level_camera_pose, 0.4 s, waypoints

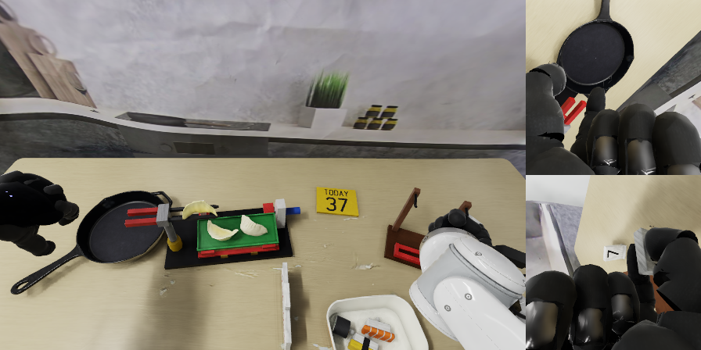R 369 489 240, 59 76 -27, -38 -4 -93, 6, tips -29 -154 181, -15 -163 178, -26 -129 97, -21 -133 86, 2 -125 79. L -345 393 250, -8 100 -1, 0 0 100, 33, tips -39 128 201, -18 166 196, -20 121 110, -9 124 99, -1 121 84. Camera 615, -1 72 70, 100 1 0
R592622310559576473462496407006t500500500i500500500m500500500r500500500l500500500 L414598312492600499500500600033t500500500i500500500m500500500r500500500l500500500

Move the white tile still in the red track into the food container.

R582618302524595481466490406000
